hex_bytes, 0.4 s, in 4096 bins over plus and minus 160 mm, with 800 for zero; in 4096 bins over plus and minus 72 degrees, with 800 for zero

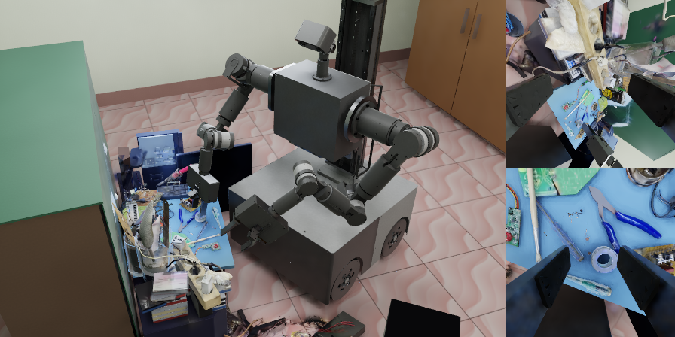R -211 1252 1552, -16 98 -11, -59 -1 81, 50. L -59 1102 1211, -74 67 -3, -67 -74 -4, 86. Base. Camera 1324, 0 56 83, 100 0 0

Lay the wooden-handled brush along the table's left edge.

91140383E7CE83E8F06BD800800800800800800000800800802
